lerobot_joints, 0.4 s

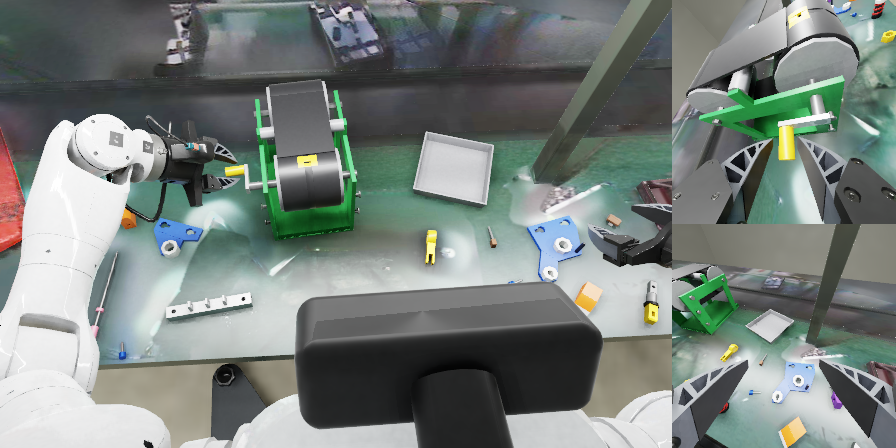R joints 13 30 -36 -112 59 13 23, 359 -423 228, 76 29 -58, 35 -94 -1, 89. L joints 56 -54 -68 -67 11 -6 -69, 548 213 164, 36 -61 -71, -92 -9 -39, 40. Camera 11 48 872, 50 -3 -87, -5 -100 0
{"right_j1.pos": 13.0, "right_j2.pos": 30.1, "right_j3.pos": -35.7, "right_j4.pos": -111.6, "right_j5.pos": 59.5, "right_j6.pos": 13.2, "right_j7.pos": 22.6, "right_grip.pos": 99, "left_j1.pos": 56.2, "left_j2.pos": -53.6, "left_j3.pos": -67.9, "left_j4.pos": -67.3, "left_j5.pos": 11.0, "left_j6.pos": -6.5, "left_j7.pos": -69.0, "left_grip.pos": 44}

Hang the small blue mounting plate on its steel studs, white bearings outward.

{"right_j1.pos": 13.0, "right_j2.pos": 30.1, "right_j3.pos": -35.7, "right_j4.pos": -111.6, "right_j5.pos": 59.5, "right_j6.pos": 13.2, "right_j7.pos": 22.6, "right_grip.pos": 99, "left_j1.pos": 57.1, "left_j2.pos": -51.3, "left_j3.pos": -69.3, "left_j4.pos": -69.8, "left_j5.pos": 9.4, "left_j6.pos": -5.7, "left_j7.pos": -70.8, "left_grip.pos": 45}
